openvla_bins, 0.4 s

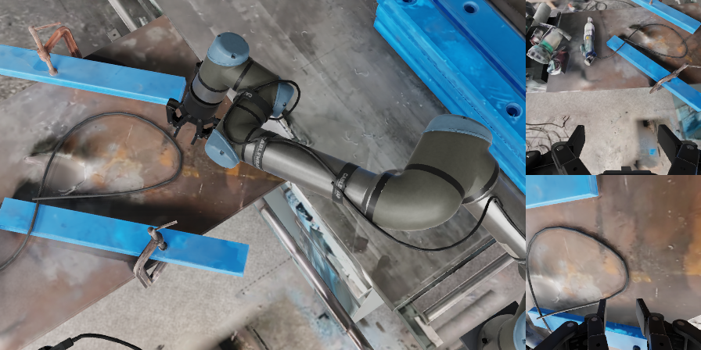R -182 -93 1539, -37 51 78, 91 38 18, 39. L -331 324 1041, -28 -4 96, 85 -47 23, 88. Camera 1520, 0 -39 -92

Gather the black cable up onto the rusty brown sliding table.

160 105 73 130 127 128 243 128 128 128 128 128 128 255
